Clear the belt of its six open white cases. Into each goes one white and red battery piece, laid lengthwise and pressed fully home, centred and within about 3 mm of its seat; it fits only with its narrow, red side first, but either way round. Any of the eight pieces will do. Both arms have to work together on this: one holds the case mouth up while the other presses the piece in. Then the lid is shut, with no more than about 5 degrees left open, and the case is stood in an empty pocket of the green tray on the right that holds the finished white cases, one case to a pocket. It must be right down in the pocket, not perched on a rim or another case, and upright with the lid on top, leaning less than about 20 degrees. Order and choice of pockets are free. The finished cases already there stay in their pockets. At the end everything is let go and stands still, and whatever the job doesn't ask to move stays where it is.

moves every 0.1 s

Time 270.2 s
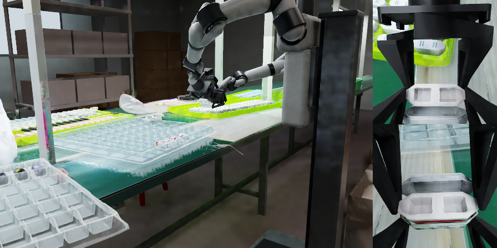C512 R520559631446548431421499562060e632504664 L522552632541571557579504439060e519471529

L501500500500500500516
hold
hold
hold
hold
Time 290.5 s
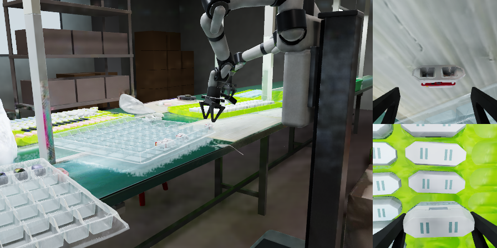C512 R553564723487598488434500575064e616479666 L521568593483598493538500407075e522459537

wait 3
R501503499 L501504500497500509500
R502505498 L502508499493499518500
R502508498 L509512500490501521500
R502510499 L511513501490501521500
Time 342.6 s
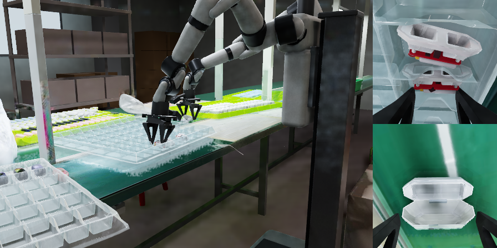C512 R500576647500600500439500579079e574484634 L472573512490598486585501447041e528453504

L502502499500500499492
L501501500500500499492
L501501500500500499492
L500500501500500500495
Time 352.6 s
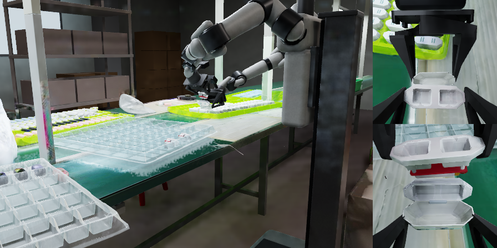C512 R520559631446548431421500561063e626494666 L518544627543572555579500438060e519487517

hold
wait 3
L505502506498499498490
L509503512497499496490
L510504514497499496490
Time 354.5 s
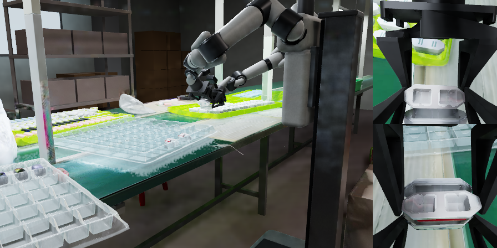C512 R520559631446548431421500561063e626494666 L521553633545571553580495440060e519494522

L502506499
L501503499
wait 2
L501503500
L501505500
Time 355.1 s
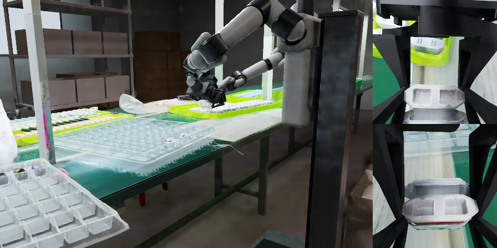C512 R520559631446548431421500561063e626494666 L521554633545571553580494440060e519495522

L501505499
L501504499
L501503498
L501503498
L500503498
L500503498
L501503499
L500503499
L500502499
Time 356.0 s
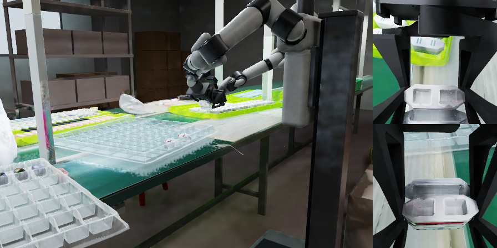C512 R520560631446548431421500561063e626494665 L522554633546571553580494440060e519495522

hold
hold
L500501499
L501501498
hold
L502500500
L503499500
L502499500
L502499500
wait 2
L502500499
L503500498
L502501498
hold
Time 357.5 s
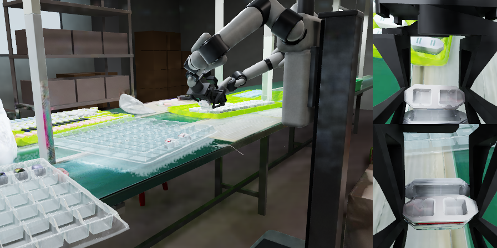C512 R521560631447548430421500561063e626494666 L522554633545571554580495440060e519495522

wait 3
L502501498
L503501497
L503501498
R499500502 L503500499
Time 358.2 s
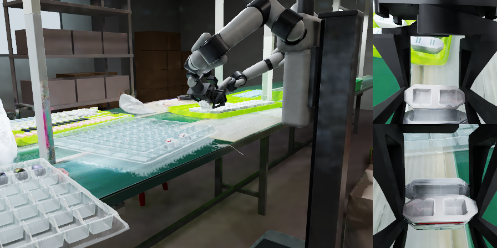C512 R521560631447548430421501561063e626494666 L522555632545571554580495440060e519495522

R499500502 L503500499
R499500502 L503501499
R499500502 L503500499
R499500502 L503500499
L503500499
L503500499
L504500498
L506500497
L505501497
L504501498
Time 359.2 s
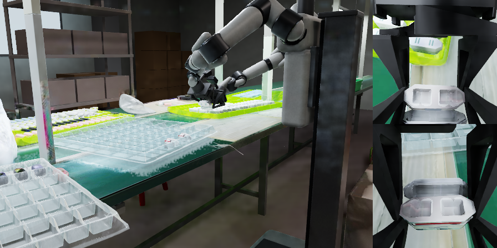C512 R521560631447548430421500561063e626494666 L523554632544571554580496440060e520495521

L503501498
L504501498
L503501498
L504501498
L504501498
L504501498
R500500500 L503501498
L503501498
L503501498
L503501498
L503501498499501499517
L503501499499501499517
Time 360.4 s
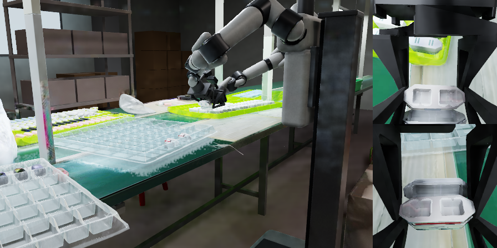C512 R521560631447548430421500561063e626494666 L523554632544571554580496440060e520495521

L503501498499501499516
R502500498 L502500499
R501500498
R501500497
R501500497
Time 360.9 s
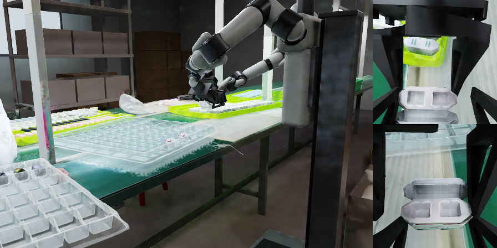C512 R521560632446548431421500562063e626494666 L524554632545571554579495439075e520495521

R501500498 L501496500500500499515
R501500498 L501494500500500499515
R501500498 L499492500500500500510
R501501498 L496490501
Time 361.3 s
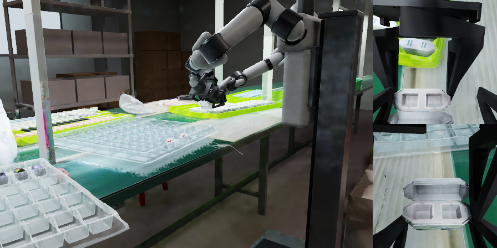C512 R520560632446548431421500562063e626494666 L525554631547571553579493439089e520494521

R501501499 L496488502
R501502500 L496489503
R501502501 L496490503
R501502501 L494491504
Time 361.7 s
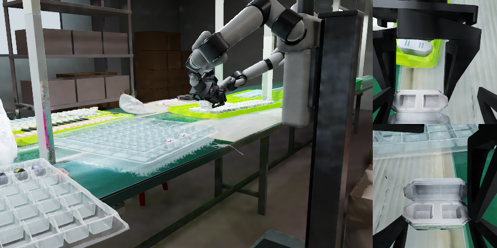C512 R520559631446548431421500561063e626494666 L526553630548571552579492439089e520494521

R501502501 L494491504
L494492504
L495492504
L496493504
L496495503
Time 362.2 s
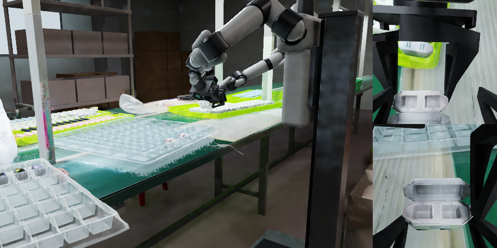C512 R520559631446548431421500561063e626494666 L525552631547571552579493439089e519493521

L496497502
L498498501
hold
hold
L502500497495502507500
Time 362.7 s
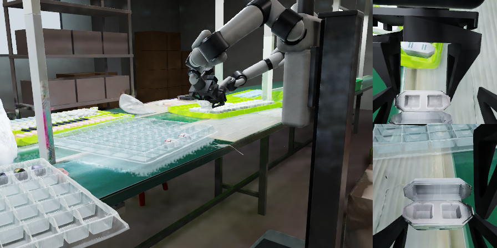C512 R520559631446547431421500561063e626494666 L525552631546572551579493439089e519492521

L505501493490506513500
L509500492488509515500
L510500491488509514500
L511499492488509514500
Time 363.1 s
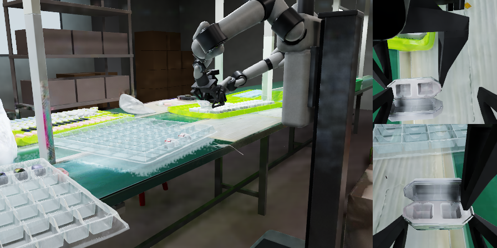C512 R520559631446547431421500561063e626494666 L526552626533588534574498433089e518486525

L510500492488510514500
L509502494490508512500
L509504495492507509500
L507508497495504505500
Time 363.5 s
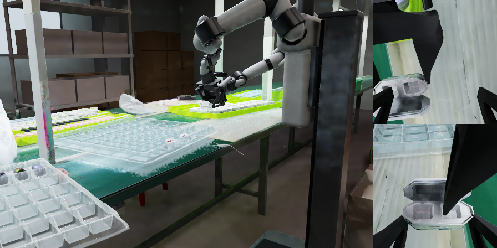C512 R521559631446548431421500561063e626494666 L528553624523595521568500427089e517481530

L504511499498502502500
L503512499
L501512498
L503510498
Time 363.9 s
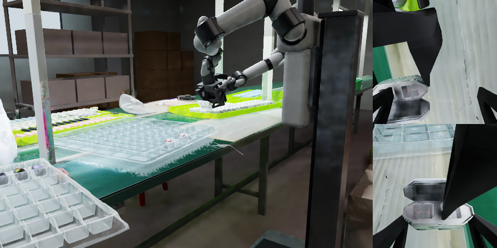C512 R521559631446548431421500561063e626494666 L528555624520596519568500426089e517481532

L504507499
L503495499
L503484499
L497482492
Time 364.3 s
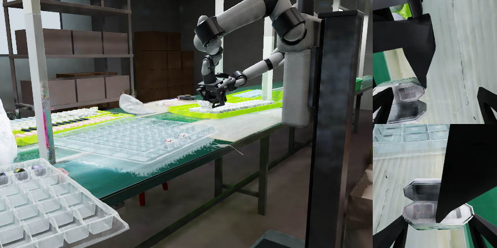C512 R521559631446548431421500561063e626494666 L530552624521596519567500425089e517480531

L489484486
L482495477
L482500475
L488507482
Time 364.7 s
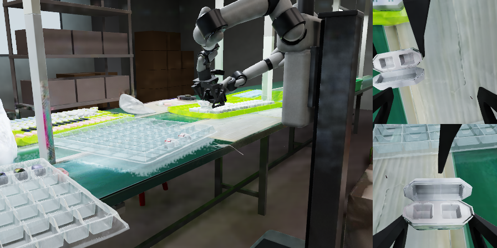C512 R521559631446548431421500561063e626494666 L523550617520596519567501426089e518476524

L493513488
L501515496
L505515502
L507508505
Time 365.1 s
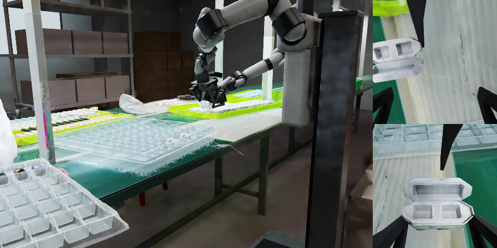C512 R521559631446548431421500561063e626494666 L522552616520596519567501426089e518476523

L511501507
L510498507
L511497509
L512498511
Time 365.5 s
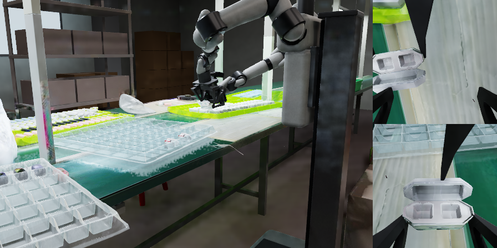C512 R521559631446548431421500561063e626494666 L524552619520596519568501427089e518478526

L514499512
L514502511
L513504510
L511508508
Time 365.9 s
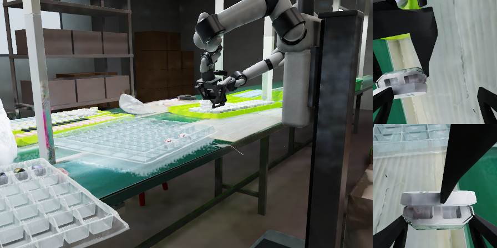C512 R521560632446548431421500561062e626494666 L528551623521596520567501426089e517479530

L508511505
L505512501
L504514500
L504512498
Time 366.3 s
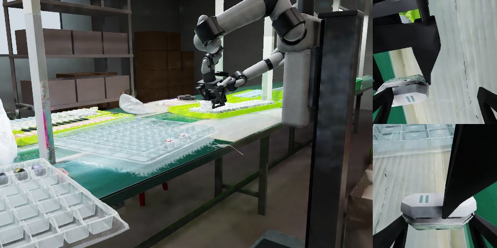C512 R521560632446548431421500562062e626494666 L529552625521596520567501425089e517480532

L503510497
R500498498 L499496491
R499498498 L495482487
R500499499 L485475476
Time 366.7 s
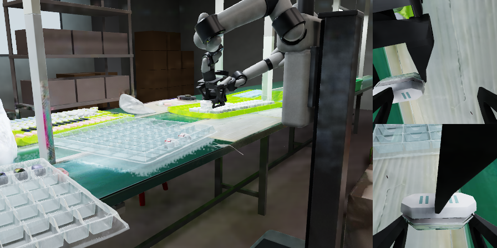C512 R521560631446548430421500561062e627494666 L529549622522596519567500425089e518478528

R500501502 L475473471
R514504489501498500490 L471483458500498500500e512468459
R528508475501495500490 L473491450500496498500e517468456
R538512467500493499490 L473498442501492499500
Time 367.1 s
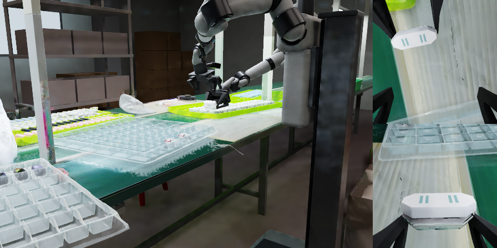C512 R527560624449547428418499557062e629493666 L518542607521595522569501428089e523466514

R537512472501494499490 L477505437501490498500
R537512472501495500490 L480509434502490497500
R538512469500494500490 L480512433502489496500
R535514472500495499490 L489510457500493497500
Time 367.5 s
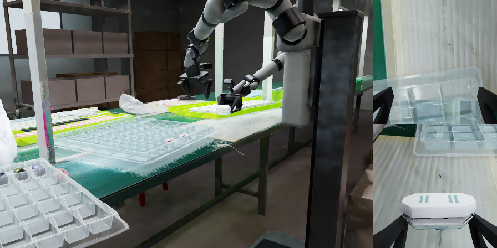C512 R539563613455547424414499551062e634491666 L510542586520594528577502436089e533456499

R530515476501495500490 L497506482499497498500
R519519486 L505504499
R510524493 L506503501
R504522498 L505503501
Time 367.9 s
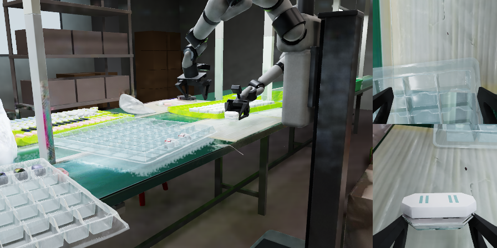C512 R547569607458548423412498547062e637494665 L507543581519594527580501440089e535455497

R502517497 L505504500
R500508498 L504503500
R500504499 L503502500
R500502499500500500520 L502501500
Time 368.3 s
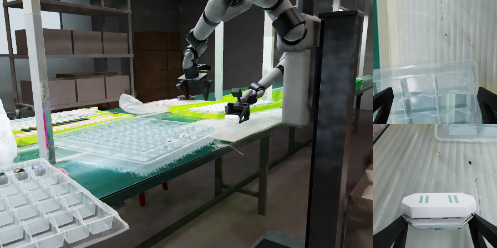C512 R548573607458547422412499547063e636496664 L508544581520594527579501439089e535455497

R500502499500500500520
R500502499500500500519
R501502499
R501502499
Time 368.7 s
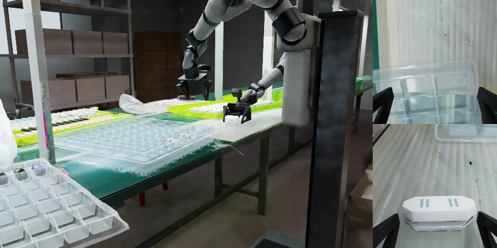C512 R548573607458547422412499547081e636496664 L508544581521594527579500439089e535455497

hold
hold
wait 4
R500500500509500495500
R500499500518500490500
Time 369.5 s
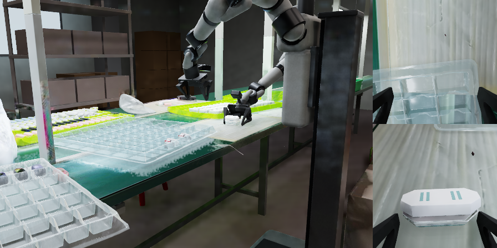C512 R548575607459552425412500548081e636496664 L509544581521594527579500439089e535455497

R497492499522498489500
R495492502523499489500
R496492501523499489500
R497491498522499490500
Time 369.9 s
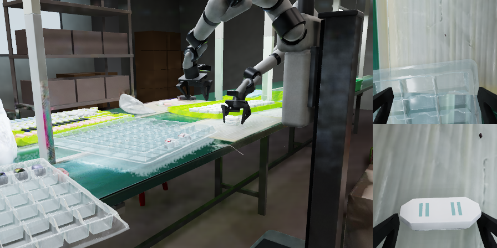C512 R548574608473582449412500547081e627486665 L509544581521594527579500439089e535455497

R497492498522499490500
R498493496521499489500
R498492495521498488500
R498492495521498488500
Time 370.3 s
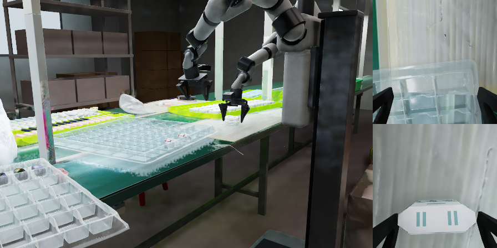C512 R548573608488597478412500547081e612484662 L509544581521594527579500439089e535455497

R498493495521498488500
R498495497522499488500
R499496496513499493500
R499496494503499498500
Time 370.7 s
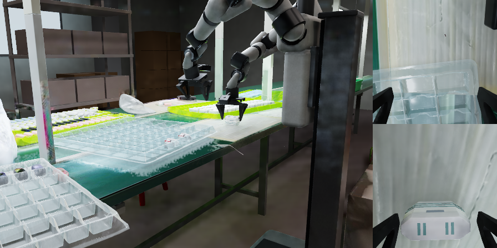C512 R547571606499600500411499546081e597485655 L509544581521594527579500439089e535455497

R502499501500500499460
R502499502500500500460
R502499502500500500460
R503500503501501499460
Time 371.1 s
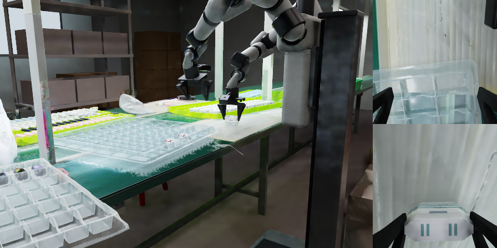C512 R547571607499600500411499546064e597484655 L509544581521594527579500439089e535455497

R502500502500500499460
R501500501500500500460
R501490500
R501481500
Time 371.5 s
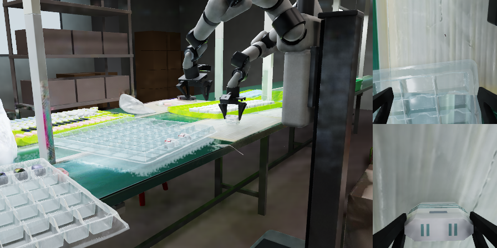C512 R548569606500600500411500545064e598482656 L509544581521594527579500439089e535455497

R499469503
R499464507e503465502
R503473525501502500490e515459506
R503482541501503501490
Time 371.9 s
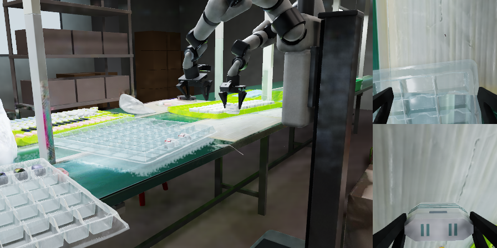C512 R548558611500600499411500546064e601471658 L509544581521594527579500439089e535455497

R508492558501506500490
R509497566501506500490
R509499568501506500490
R509499570502507500490
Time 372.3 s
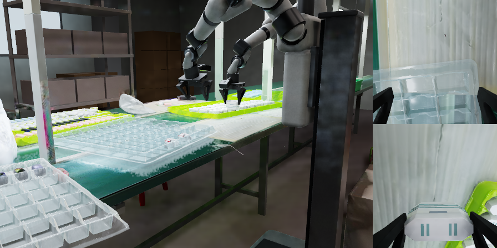C512 R551557635500600499415500553064e615460661 L509544581521594527579500439089e535455497

R509498568501506500490
R510499567501506500490
R511499568501506500490
R511500566501506500490
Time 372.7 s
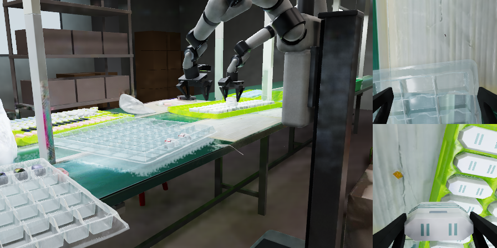C512 R555557661500600499419500559064e625456662 L509544581521594527579500439089e535455497

R511499566501506500490
R510499565500506500490
R511501564500505499490
R513503563500505499490
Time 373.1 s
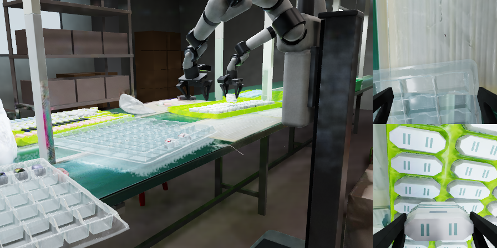C512 R557556684499600501423499564064e628456662 L509544581521594527579500439089e535455497

R512504562500506499490
R512503562500506499490
R512504562499505499490
R509505557499504499490
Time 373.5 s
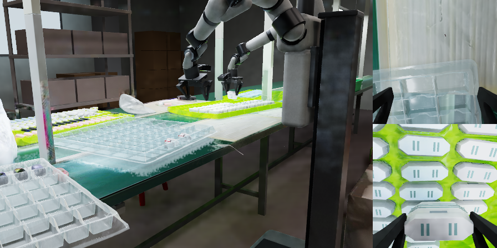C512 R562555711499600501429499571064e627461664 L509544581521594527579500439089e535455497

R507508551499504499490
R507511544499503499490
R504518528
R502522515498501499490
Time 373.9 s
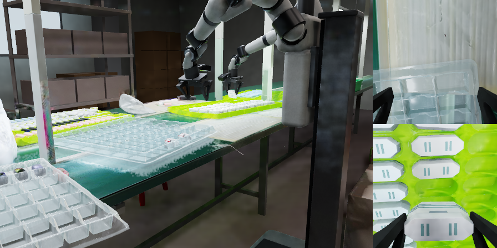C512 R565557733499600502434498575064e617470665 L509544581521594527579500439089e535455497

R499518501
R497510495
R498504496
R498502497
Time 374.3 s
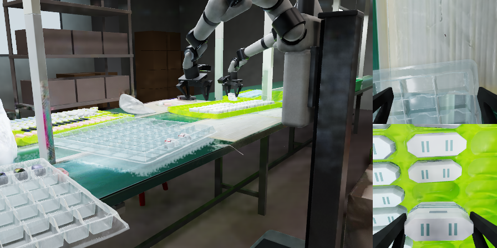C512 R565560733499600501434499575064e615473665 L509544581521594527579500439089e535455497

R498502497
R499501498
hold
hold
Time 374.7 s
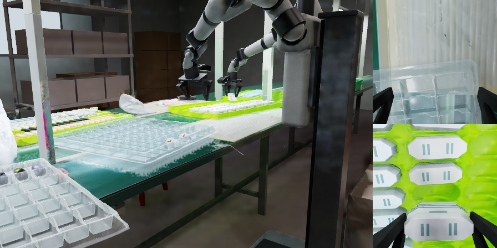C512 R565560733499600500434499575064e614473665 L509544581521594527579500439089e535455497

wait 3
R500504499
R500507499
R500508498
R499508499
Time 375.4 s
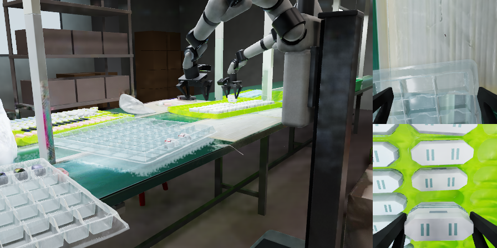C512 R564562731500600500433501574064e614474665 L509544581521594527579500439089e535455497

R500507501
R499508501
R501505502
R501502502
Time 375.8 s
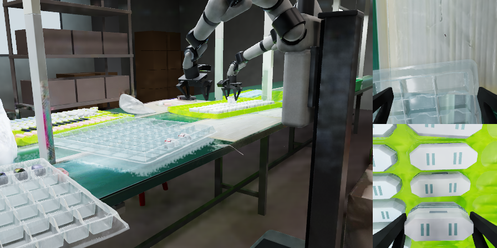C512 R564565731500600499433501574064e613475665 L509544581521594527579500439089e535455497

R501500502
R501500503
R501499503
R501500502
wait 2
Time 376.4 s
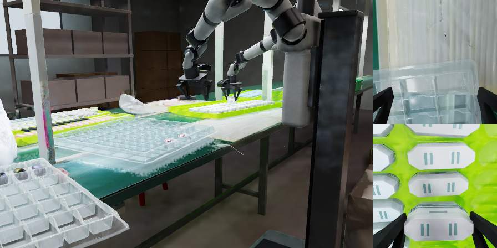C512 R564565731500600500433500574064e613476665 L509544581521594527579500439089e535455497

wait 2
R501499502
R502499504
R502500504
hold
R498502497
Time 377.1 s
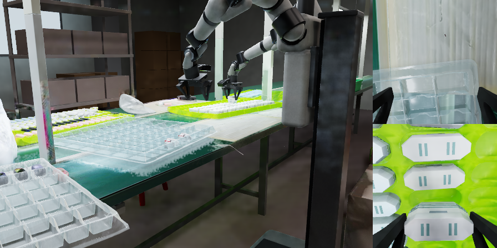C512 R565564733499600501434499575064e613476665 L509544581521594527579500439089e535455497

R499501497
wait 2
R500502498500499499490
R500504497500498500490
R499508497
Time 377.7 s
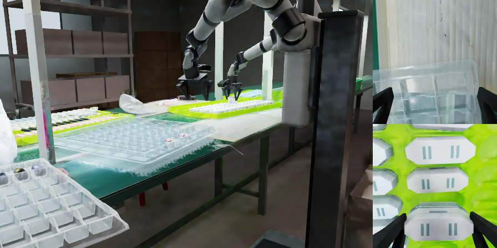C512 R565565732500600500433500574064e612476665 L509544581521594527579500439089e535455497

R499511498
R500512500
R499512500
R499512500
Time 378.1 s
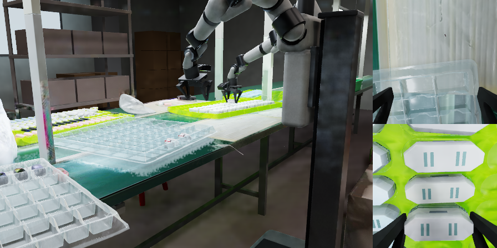C512 R564569732500600500432500573064e611479665 L509544581521594527579500439089e535455497

R500513500
R500508500
R501504500
R500503500501500500514
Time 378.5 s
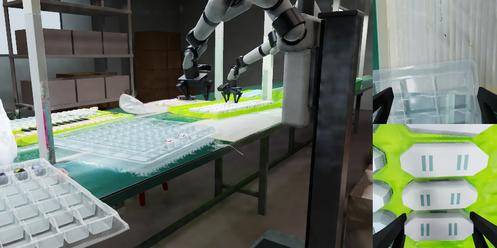C512 R564571732500600500432500573064e610480664 L509544581521594527579500439089e535455497

R500503500501500500508
R500503500500500500507
R503504499
R502504498
